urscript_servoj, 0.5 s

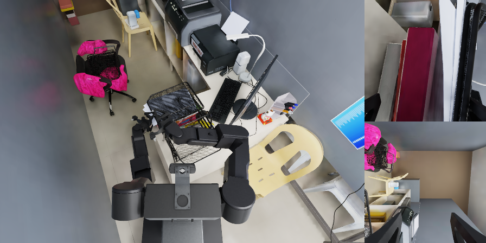R joints -66 13 72 -116 17 21 55, 420 131 414, 75 66 0, 0 0 100, 56. L joints 25 0 17 67 68 12 -52, 593 201 83, 79 -53 -31, 25 -19 95, 96. Camera -105 2 1251, 50 0 -87, 0 -100 0
servoj([-1.1438, 0.2287, 1.2497, -2.0201, 0.3000, 0.3641, 0.9540]) # right
rq_move(113) # right
servoj([0.4449, -0.0023, 0.2941, 1.1648, 1.1906, 0.2133, -0.8989]) # left
rq_move(11) # left

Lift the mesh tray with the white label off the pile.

rq_move(111) # right
servoj([0.4099, -0.0549, 0.3166, 1.1637, 1.2172, 0.2010, -0.9406]) # left
rq_move(14) # left
